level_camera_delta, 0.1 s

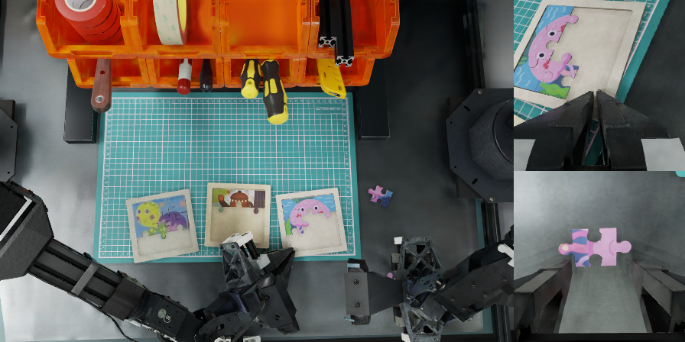R 260 769 -43, 1 100 1, -2 -1 100, 41. L 74 771 6, 68 52 52, 44 27 -86, 0. Camera 790, 3 98 19, 100 -3 0

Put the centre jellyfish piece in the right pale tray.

R500501495499500500501 L498506500499500502500
